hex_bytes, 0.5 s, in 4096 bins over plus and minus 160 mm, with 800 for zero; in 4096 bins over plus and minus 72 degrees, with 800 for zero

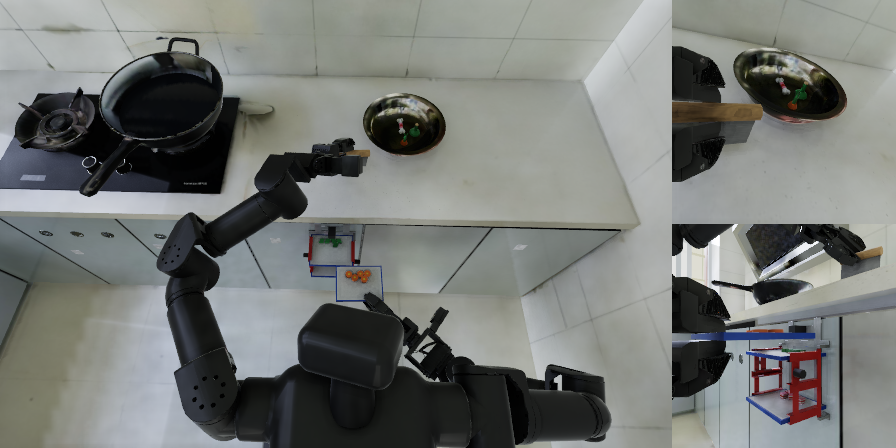R 94 1063 311, -72 -1 70, 0 100 1, 7. L 42 851 677, 51 60 62, 2 71 -70, 20. Camera 961, 0 88 47, 100 0 0

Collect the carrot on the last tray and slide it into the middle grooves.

615B47AC88007DE7FBFFF6607348897FF7F07F9EC8
